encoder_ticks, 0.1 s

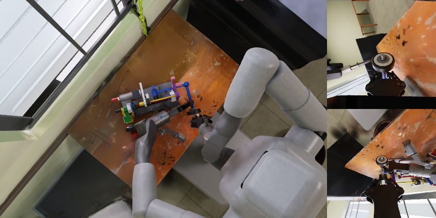R joints 118 -2 -125 -122 35 59 47, 272 -54 162, 33 -26 -91, 61 79 -1, 10. L joints -59 21 102 -61 72 -44 40, 331 -95 62, -33 -87 -36, 24 28 -93, 14. Camera 368 78 1330, 3 -6 -100, -78 -62 1
3391,2025,631,663,2442,2717,2583,10,1382,2289,3203,1360,2871,1544,2500,14

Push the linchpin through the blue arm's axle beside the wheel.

3374,2011,623,672,2438,2717,2576,0,1382,2289,3203,1360,2871,1544,2500,0
